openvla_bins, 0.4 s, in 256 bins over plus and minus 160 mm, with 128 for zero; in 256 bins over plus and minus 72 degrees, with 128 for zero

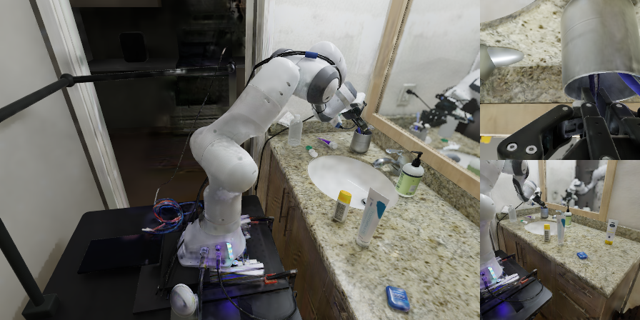R 599 -141 1210, 70 61 37, 0 -51 86, 11. Camera 625, 0 -86 -52

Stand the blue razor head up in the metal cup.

128 128 127 128 128 128 64
